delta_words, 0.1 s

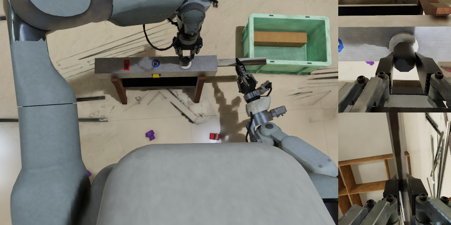R 247 924 339, -34 1 94, -8 100 -4, 11. L 58 878 328, 0 98 -18, 100 0 2, 27. Camera 1196, 0 99 16, 100 0 0

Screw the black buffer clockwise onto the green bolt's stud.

R right 0 tipaway 0 close 11 L down 3 tipaway 0 open 17
